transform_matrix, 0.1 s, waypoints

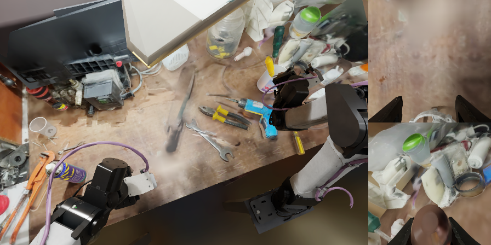R 389 -548 145, 66 -74 -14, -66 -48 -57, 27. L 226 121 84, 34 -27 -90, -93 -1 -36, 48. Camera 97 -9 700, 39 -14 -91, -34 -94 0
right matrix: -0.353 -0.660 0.663 0.389 -0.474 -0.484 -0.735 -0.548 0.807 -0.574 -0.142 0.145; gripper: 0.027
left matrix: -0.090 -0.935 0.344 0.226 -0.964 -0.005 -0.266 0.121 0.250 -0.355 -0.901 0.084; gripper: 0.048

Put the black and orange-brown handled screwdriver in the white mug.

right matrix: -0.347 -0.663 0.663 0.390 -0.474 -0.486 -0.734 -0.547 0.809 -0.569 -0.145 0.144; gripper: 0.000
left matrix: -0.096 -0.935 0.342 0.225 -0.964 0.001 -0.267 0.121 0.250 -0.355 -0.901 0.083
